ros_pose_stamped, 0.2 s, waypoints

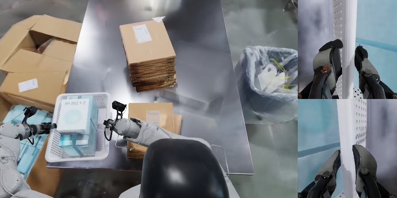R 462 278 142, 37 60 -71, -2 -76 -65, 17. L 432 564 143, 45 -48 -75, 14 -79 59, 17. Camera 56 55 1225, 47 0 -89, 3 -100 2
right_pose: {position: {x: 0.4624, y: 0.2782, z: 0.1419}, orientation: {x: -0.921, y: 0.077, z: -0.174, w: 0.340}}
right_gripper: {position: 0.0166}
left_pose: {position: {x: 0.4325, y: 0.5639, z: 0.1434}, orientation: {x: 0.926, y: 0.137, z: 0.198, w: 0.290}}
left_gripper: {position: 0.0174}

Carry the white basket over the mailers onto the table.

right_pose: {position: {x: 0.4618, y: 0.2828, z: 0.1481}, orientation: {x: -0.919, y: 0.075, z: -0.175, w: 0.347}}
right_gripper: {position: 0.0000}
left_pose: {position: {x: 0.4364, y: 0.5634, z: 0.1486}, orientation: {x: 0.924, y: 0.136, z: 0.205, w: 0.293}}
left_gripper: {position: 0.0000}
